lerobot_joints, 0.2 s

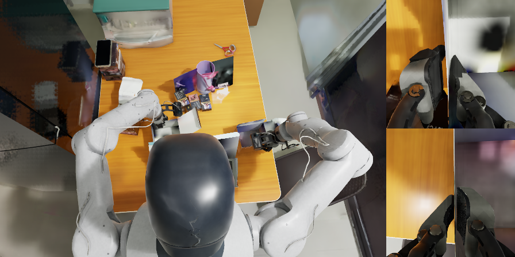R joints 39 -46 -87 -85 -52 -36 -37, 367 -324 107, -6 54 -84, 99 12 0, 2. L joints -16 -80 51 -59 -1 -36 -30, 518 119 91, 5 -15 -99, -99 -14 -3, 2. Camera 11 -15 1242, 38 -1 -93, -5 -100 -1
{"right_j1.pos": 39.1, "right_j2.pos": -46.3, "right_j3.pos": -87.0, "right_j4.pos": -85.0, "right_j5.pos": -51.8, "right_j6.pos": -35.7, "right_j7.pos": -36.7, "right_grip.pos": 2, "left_j1.pos": -16.0, "left_j2.pos": -80.2, "left_j3.pos": 51.2, "left_j4.pos": -59.0, "left_j5.pos": -1.5, "left_j6.pos": -36.0, "left_j7.pos": -30.1, "left_grip.pos": 2}

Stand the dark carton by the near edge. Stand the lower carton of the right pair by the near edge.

{"right_j1.pos": 38.7, "right_j2.pos": -46.8, "right_j3.pos": -88.1, "right_j4.pos": -81.2, "right_j5.pos": -64.7, "right_j6.pos": -34.8, "right_j7.pos": -47.4, "right_grip.pos": 0, "left_j1.pos": -19.9, "left_j2.pos": -73.3, "left_j3.pos": 52.4, "left_j4.pos": -70.0, "left_j5.pos": -4.4, "left_j6.pos": -26.8, "left_j7.pos": -31.6, "left_grip.pos": 0}
